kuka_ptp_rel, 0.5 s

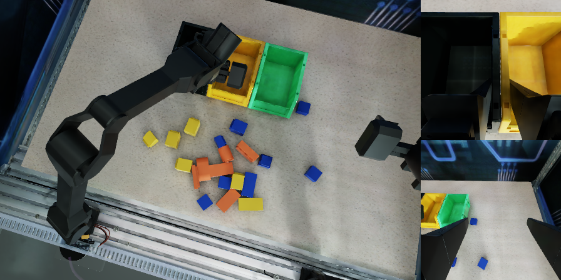R joints 0 70 74 -45 -1 0, 352 -302 289, 75 3 -66, 2 -100 -2, 86. L joints -29 127 99 -34 -14 -24, 487 83 64, 52 -2 -85, -2 -100 1, 17. Camera 150 0 750, 19 5 -98, 26 -97 0

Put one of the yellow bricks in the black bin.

L: PTP_REL {A1 -0.98, A2 -2.93, A3 -0.76, A4 -2.55, A5 -0.72, A6 -1.12}
L: GRIP(36.4)
